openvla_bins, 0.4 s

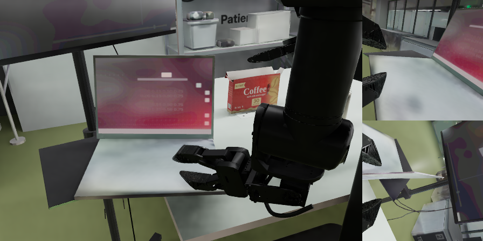R 212 -181 873, -95 31 6, 1 -16 99, 58. L -7 101 626, -80 2 60, 36 82 45, 41. Camera 542, -5 -91 -42

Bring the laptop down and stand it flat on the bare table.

120 132 127 129 128 128 154 127 134 124 123 133 132 115
